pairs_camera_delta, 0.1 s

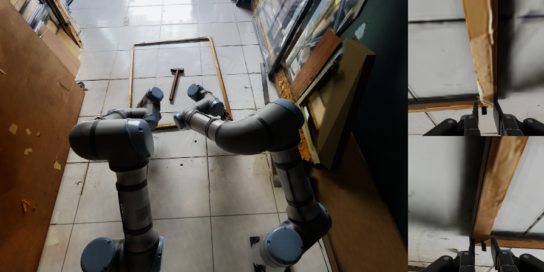R 133 -111 1321, 58 31 76, -27 -80 54, 25. L -399 -53 1287, -58 46 68, 1 83 -56, 24. Camera 1079, -1 -55 -83

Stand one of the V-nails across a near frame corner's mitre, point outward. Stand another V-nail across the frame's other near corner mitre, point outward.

R: position x=-4 y=-6 z=-11 rotation rx=+0.3 ry=-0.3 rz=+0.2 grip=+1 | L: position x=+4 y=-7 z=-11 rotation rx=+0.1 ry=+0.0 rz=+0.0 grip=+1
